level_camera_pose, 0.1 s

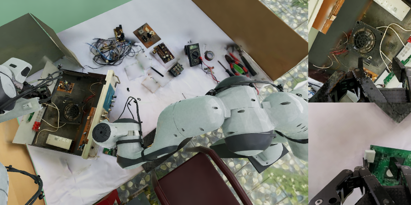R -183 959 80, 0 100 -3, -11 -3 -99, 40. L -445 680 215, 0 100 0, -93 0 -36, 49. Camera 972, 0 95 30, 100 0 0
R454740270500600497489497401040 L389670304500600500407500464049

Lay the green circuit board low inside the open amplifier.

R453740265500600497496497400040 L389670304500600499407500464050
